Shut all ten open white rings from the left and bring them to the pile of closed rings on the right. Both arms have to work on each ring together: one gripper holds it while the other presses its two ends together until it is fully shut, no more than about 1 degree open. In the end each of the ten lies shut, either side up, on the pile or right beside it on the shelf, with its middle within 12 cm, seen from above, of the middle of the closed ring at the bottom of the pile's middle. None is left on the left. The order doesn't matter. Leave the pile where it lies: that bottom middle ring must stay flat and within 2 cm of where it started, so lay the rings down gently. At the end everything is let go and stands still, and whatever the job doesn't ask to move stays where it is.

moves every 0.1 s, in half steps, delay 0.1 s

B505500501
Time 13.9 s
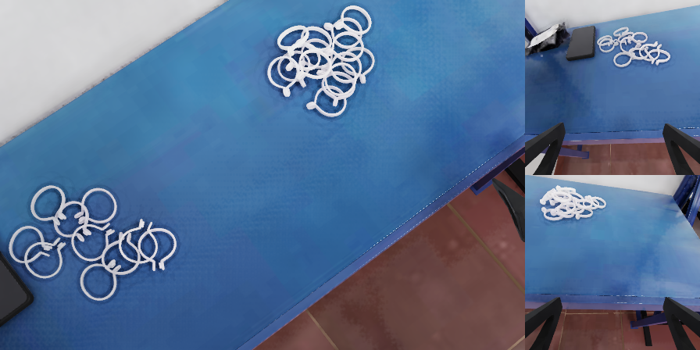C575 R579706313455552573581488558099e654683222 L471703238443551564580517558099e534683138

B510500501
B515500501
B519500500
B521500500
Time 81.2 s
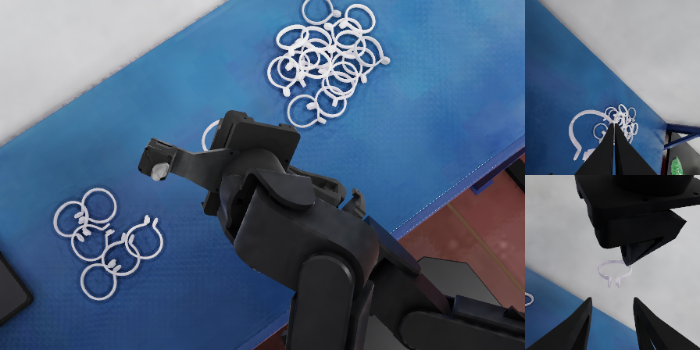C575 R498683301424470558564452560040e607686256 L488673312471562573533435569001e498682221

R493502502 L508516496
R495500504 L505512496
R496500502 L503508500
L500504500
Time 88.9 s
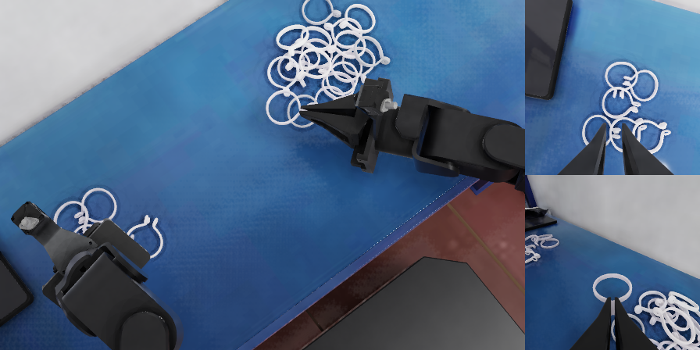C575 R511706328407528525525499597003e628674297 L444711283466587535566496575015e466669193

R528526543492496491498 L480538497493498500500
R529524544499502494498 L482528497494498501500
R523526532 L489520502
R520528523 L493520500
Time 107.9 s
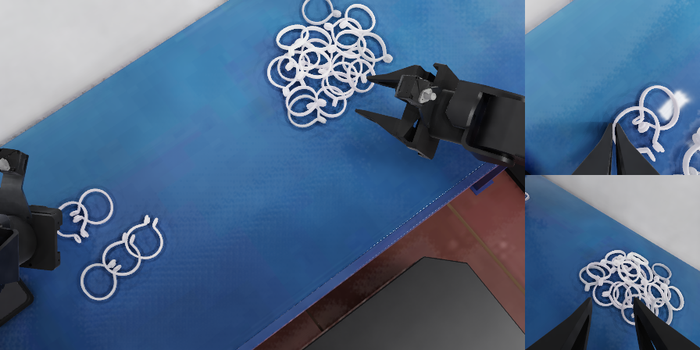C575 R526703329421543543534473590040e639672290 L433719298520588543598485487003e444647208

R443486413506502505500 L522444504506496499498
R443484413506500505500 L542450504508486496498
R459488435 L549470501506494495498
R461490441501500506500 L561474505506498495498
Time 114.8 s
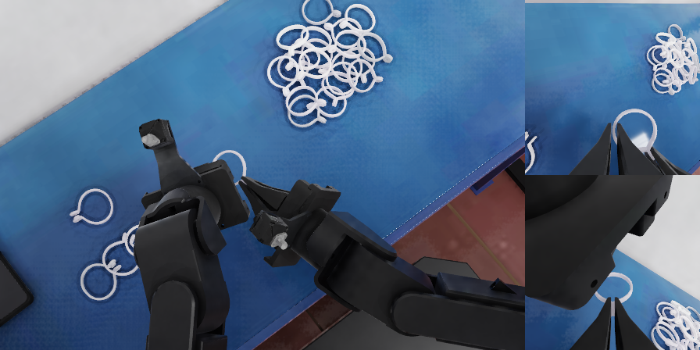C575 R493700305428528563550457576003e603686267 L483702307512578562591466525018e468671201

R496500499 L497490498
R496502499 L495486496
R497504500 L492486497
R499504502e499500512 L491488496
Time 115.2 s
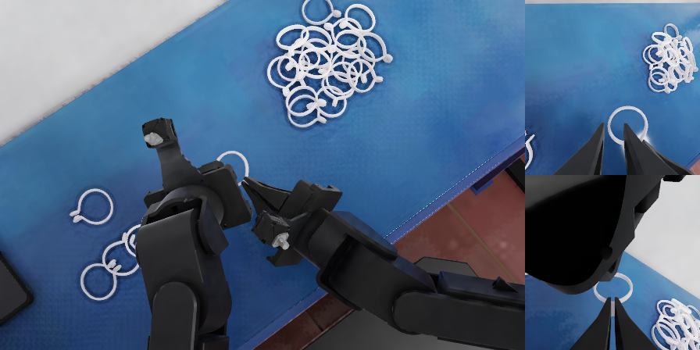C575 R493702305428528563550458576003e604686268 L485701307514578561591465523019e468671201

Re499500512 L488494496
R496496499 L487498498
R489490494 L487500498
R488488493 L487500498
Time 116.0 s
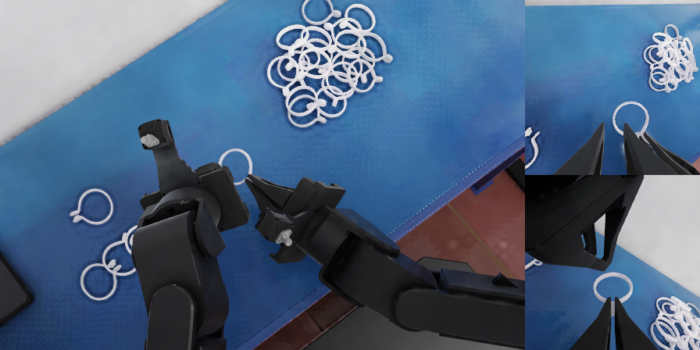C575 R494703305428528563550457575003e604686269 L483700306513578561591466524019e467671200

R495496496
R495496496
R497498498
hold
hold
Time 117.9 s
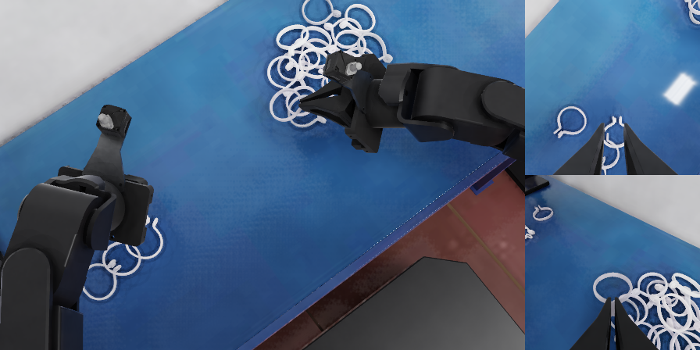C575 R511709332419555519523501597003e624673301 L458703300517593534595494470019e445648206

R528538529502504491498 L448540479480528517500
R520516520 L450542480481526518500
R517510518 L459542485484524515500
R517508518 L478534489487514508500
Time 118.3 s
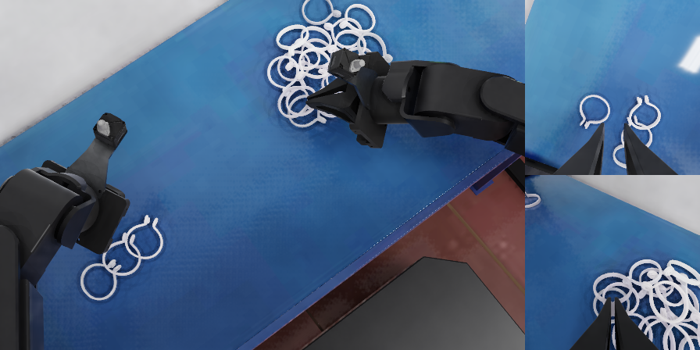C575 R513713334420557519524502597003e625673301 L448708296510597521587502450019e442643212

R517508518 L492536497493502502500
R517508518 L509536504
R517508518 L515540504
R516506515 L514538501
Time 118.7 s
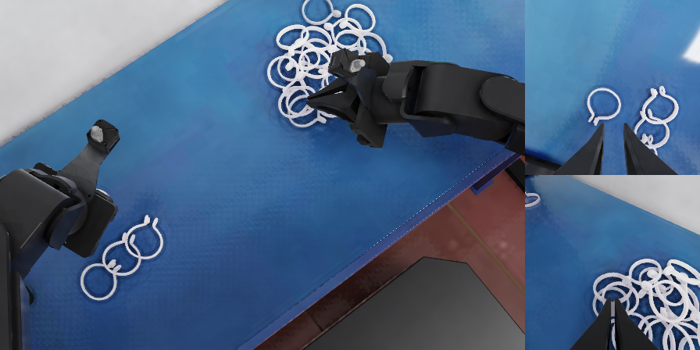C575 R513713334420557520524501597003e625673302 L447711297509597521587503450019e441642213

R512504511 L514534498494502498500
R505502506 L514532498
R502500504 L514534501
L516536499
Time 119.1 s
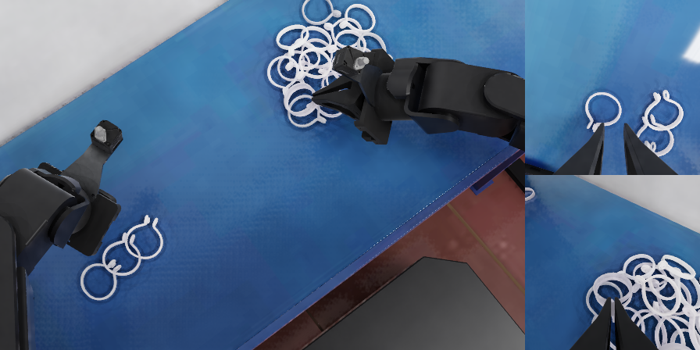C575 R515714335421558520525500597003e626672302 L447713298509597520587502450019e442643215

L514532498e514520508
L512526497
L517522498
L515522494
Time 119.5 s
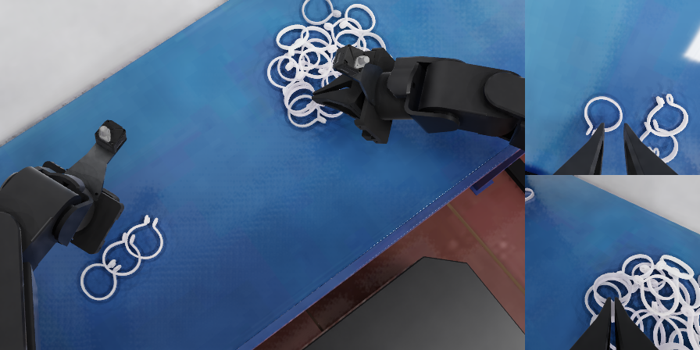C575 R515714335421558520525500597003e626672302 L447715298509598520586503449019e443644216

L515522494
L514522495
L511516496
L506508499
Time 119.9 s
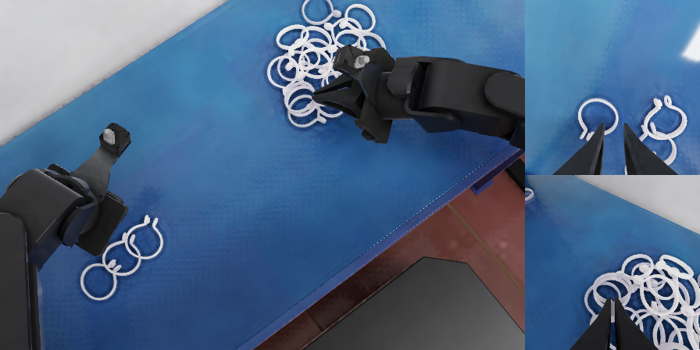C575 R515714336421558521525500597003e626672302 L449717298510598519586501449019e444645216

L501504498
L501504498
L501504498
hold
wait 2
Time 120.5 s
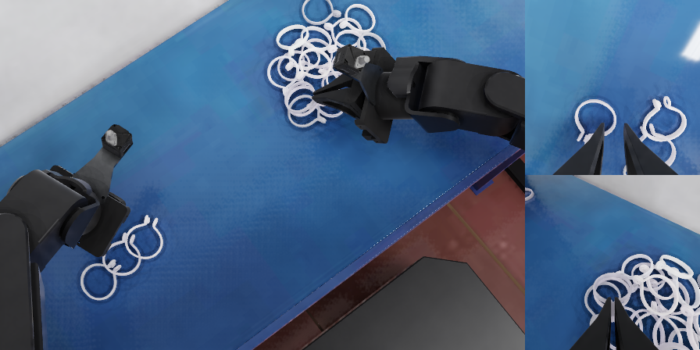C575 R515714336421558521525500597003e626672302 L449717298510598518586501449019e444645217

hold
R500502500500500500516 L501504498500508503500
R500502500500500500516 L501508498502516504500
R500502500500500500514 L498508499502518504500
L496508499501520506500
R504494498 L492508507502512504500
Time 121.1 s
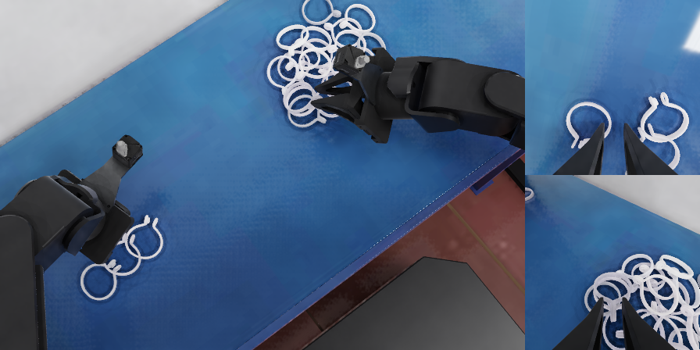C575 R515714336421558521525500597018e626672302 L450721296510598518578503438019e444645217

R510486497 L494510515
R516470495 L496510512
R520460490 L497506508
R512470481502500504523 L496504505
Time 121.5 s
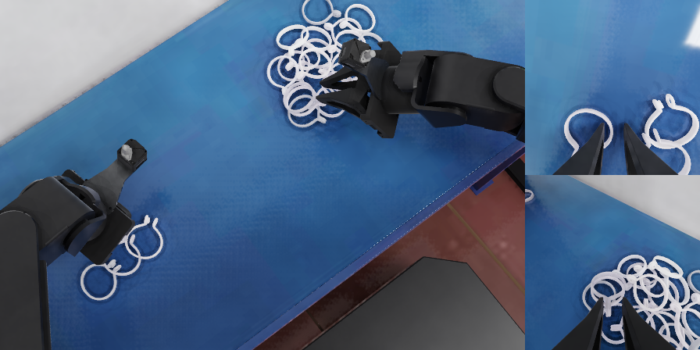C575 R518709336422558521525499597018e628671302 L449722297510598519578504437020e444645219

R501482478506502505523 L496504505
R493492472508504503514 L496504505499500502481
R488492466506504505500 L496504505499498502481
R481490458508502506500 L494500505500498503492
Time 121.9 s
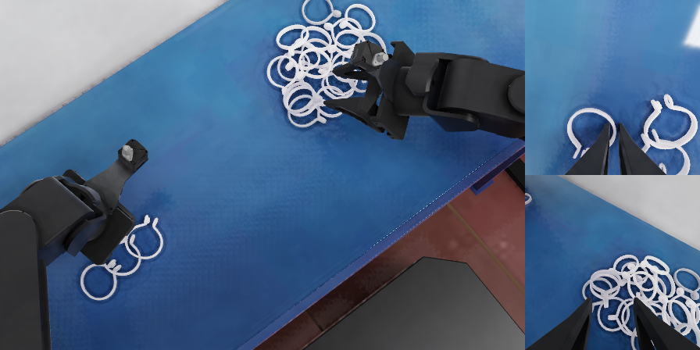C575 R520707336423556530530490595040e631672299 L450722297511598518577503437003e444645219

R473490452507502508500 L494498505
R471490446507502508500 L494498505
R470492443507500508500 L494498505
R471492441507500508500 L494490505
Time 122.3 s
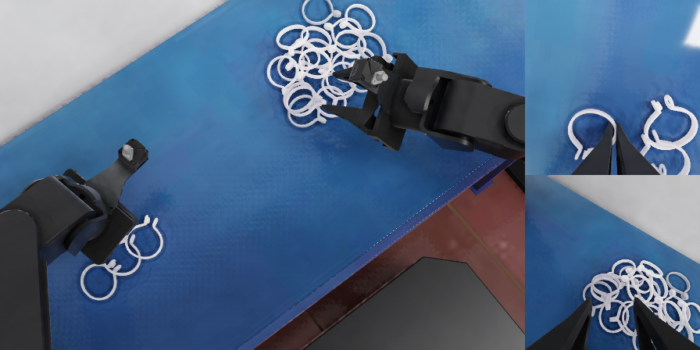C575 R518705333423552537533483593040e630674295 L450722297511598518577503437003e444645219

R472492447510502507500 L494484505
R473492445508502509500 L494464505
R472492444507502508500 L495448504
R473492445507502508500 L503444510508488496498
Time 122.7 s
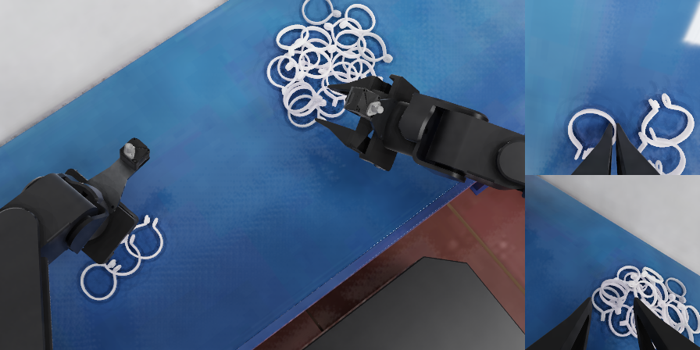C575 R516704328424546546537473589040e629677290 L451720297511598515577502437003e444645218

R471490446507502508500 L500448510509474492498
R472492447507502508500 L510458507508470486498
R472492447507502508500 L525470504505470484498
R474492448508502506500 L526470505506470485498
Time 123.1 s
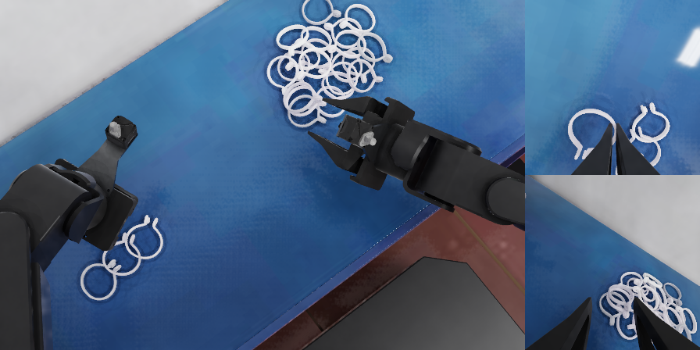C575 R514702323425538554541464584040e626679284 L454713299516596522591495459003e445647214

R474492448507502508500 L528464509509468484498
R474494448507502508500 L531464508508468483498
R474496448508504506500 L533466510506470485498
R475500449508504506500 L535466513508470486498
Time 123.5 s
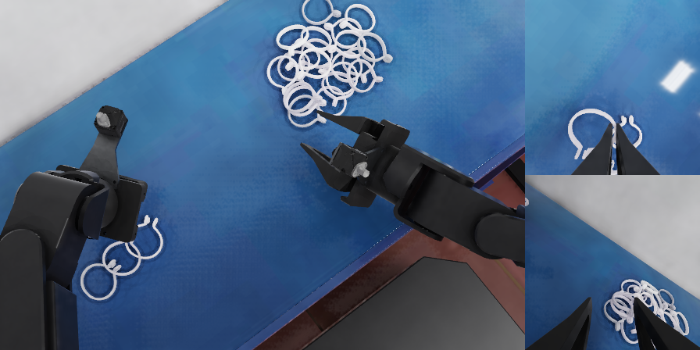C575 R511698318426529560546457578040e623682278 L458709300519594528598486484003e448653209

R475504449506502505500 L541464515510470483498
R476506452506502505500 L548464519512472481498
R476504455506504505500 L548464519510472483498
R476506452505504504500 L544462518509470482498
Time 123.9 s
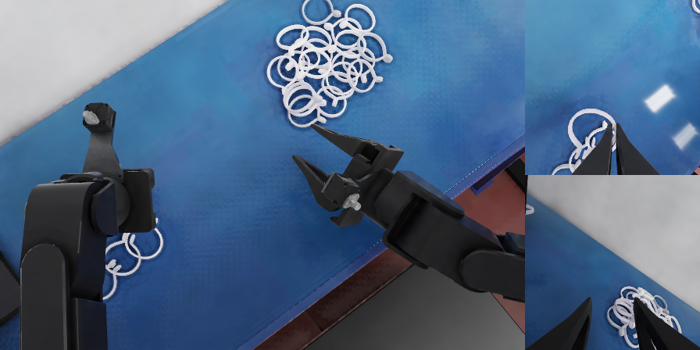C575 R509697314428521566550451571040e620683273 L464705302521591536596474507003e453658206

R475504449508504503500 L546462519509470482498
R476504452508504503500 L544462518510470483498
R475504454506504505500 L545462516510470483498e523522500
R475502454508502503500 L545464516510470483498e523522502
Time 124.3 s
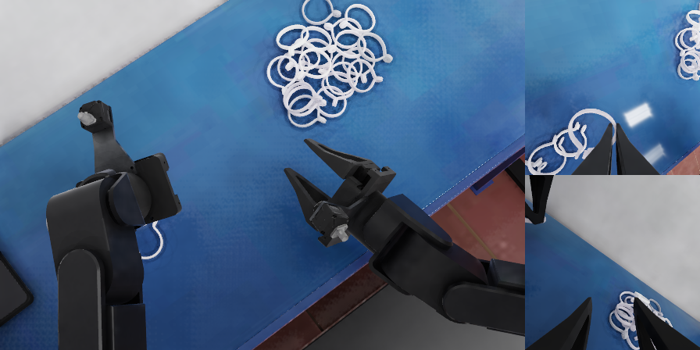C575 R507695310430514570554445564040e616685268 L470702305522587543589463528003e459664206

R475504454508502503500 L542464517508472486498
R475504454506504505500 L550466517509472484498
R475504454506504505500 L547462517510472483498
R475502454508502503500 L539462514510470483498
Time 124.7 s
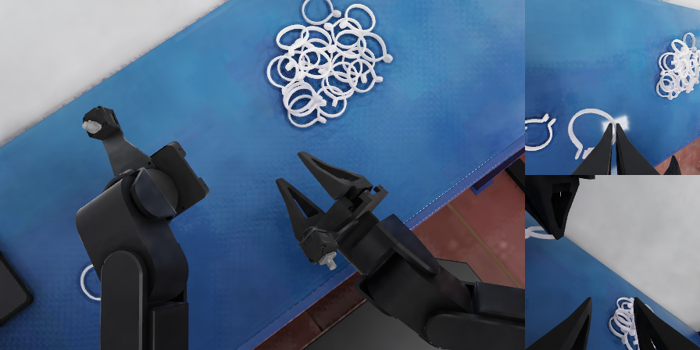C575 R505694305433504574558440555040e612686263 L477698307521584551573452549003e467670208

R475504456506504502500 L537462517510468483498
R475504459505504504500 L541464515510468483498
R474504458505502504500 L540464517511470486498
R480504467 L527470510509484492498
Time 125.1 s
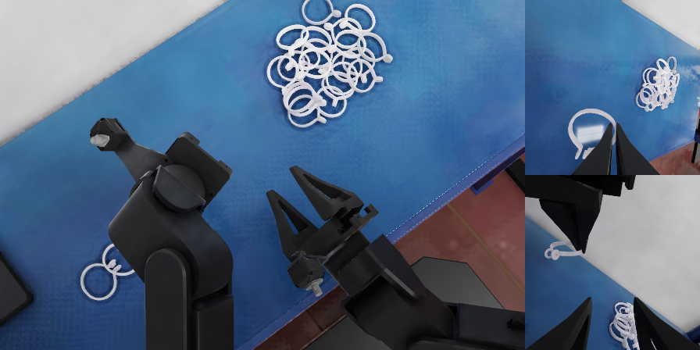C575 R502693302435497576560437549040e608686260 L483695309517580557556445562003e475675210

R479504472e479502502 L523472510509486492498
R476500472496500502500e476502505 L512476507506480492498
R469494474 L523474510507482490498
R476494485500498503500 L521474508508490493498
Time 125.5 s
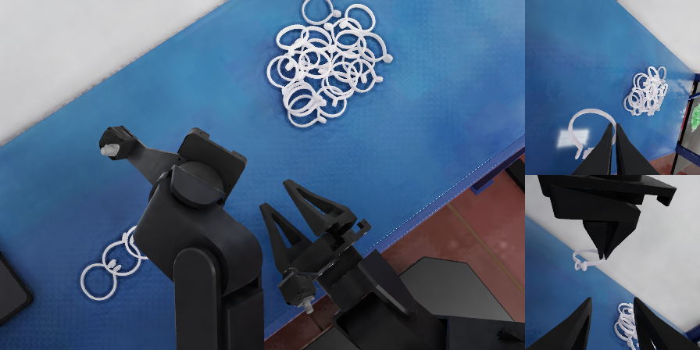C575 R501694299436498576560436549040e606687260 L487692311514578560545440567003e481678213

R476492489 L511476506506490495498
R473494492 L508480503505486494498
R472492497 L515478506506486492498
R472492497e473502522 L518478506508486493498
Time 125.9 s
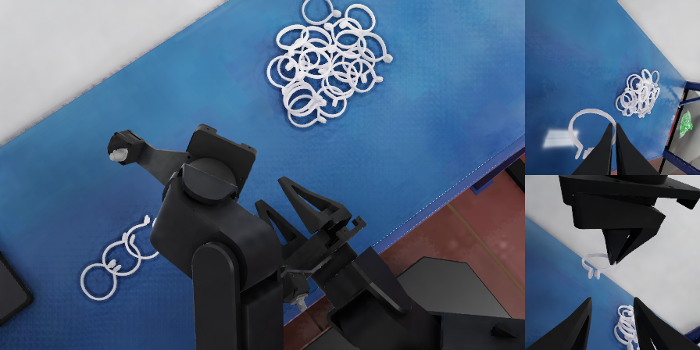C575 R499694300436497577561436548040e603687262 L489691312512577563535438570003e486679215

R478494493e478502519 L509480504507492498498
R480494487 L503484502
R493502490 L497486500
R494504488 L497486500
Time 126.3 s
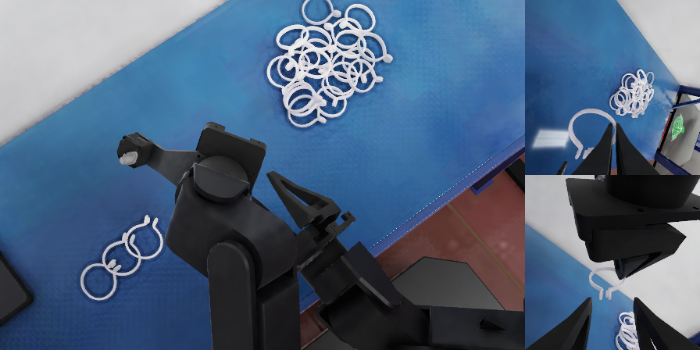C575 R497692301436496576561437548040e602687264 L491690312512576563533437570003e489680216

R494504488 L497486500
R494504491 L497486500
R496502495 L497490500
R498500496 L496494499
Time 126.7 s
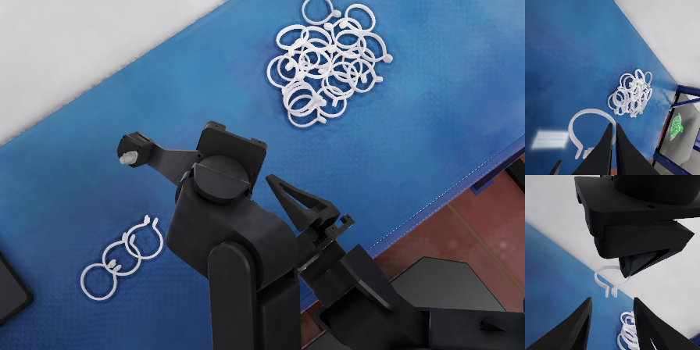C575 R496693300435496576561437549040e601687264 L491689312512575565533436569003e489680216

L496496499
L496498499
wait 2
R497498508498500503500
R494498515
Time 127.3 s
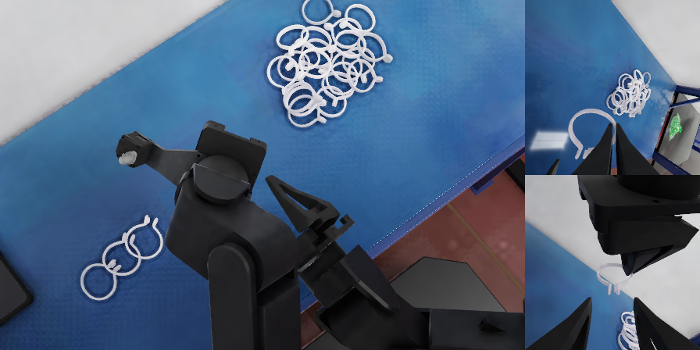C575 R496693300435498576561438550040e601687264 L491688312511575565533435569003e489680216

R492494514500498503500
R490492517
R490494520
R489496522e487498530
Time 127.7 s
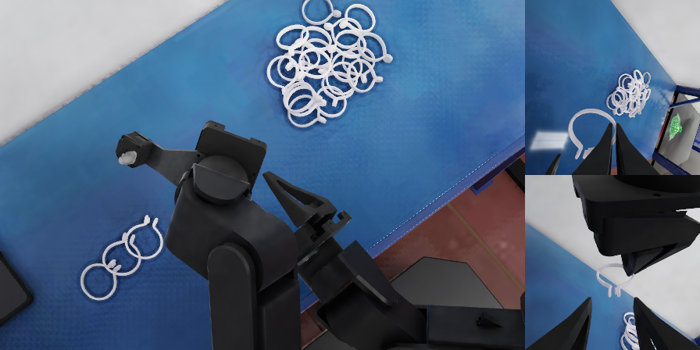C575 R495693302435497576561440551040e600687266 L491688312511575565533435569003e489680216

R490498520e486498532
R489496514
R498504516
R503510512
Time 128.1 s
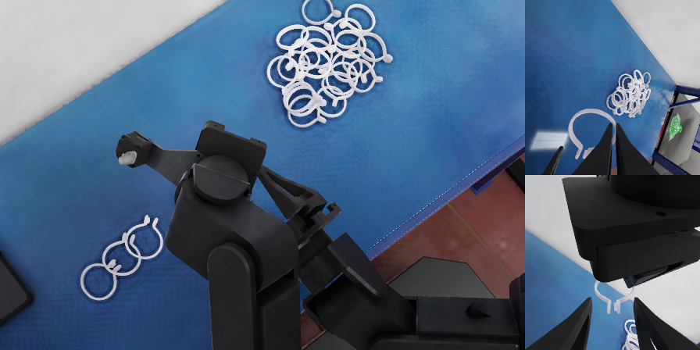C575 R493692303434497575562440551040e598686268 L491688312511575565533435569003e489680216

R503506512
R503504512503500500460
R503502512503500500460
R504502511504500498474
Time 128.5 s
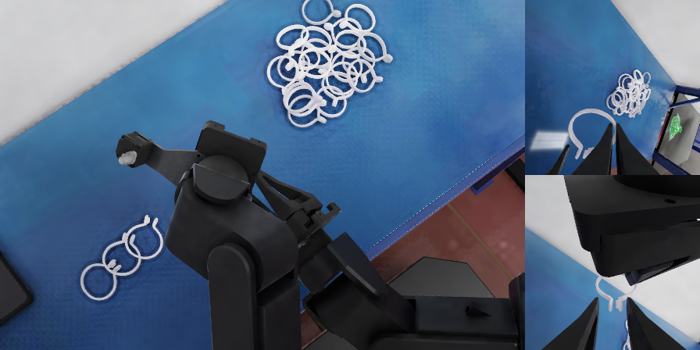C575 R493692304435496576563441551005e598686269 L490688312510575565532436569003e489680216

R502504507502500497494
R505506506 L506502502
R505506506 L506502502
R505506506
R505506504
R503506502
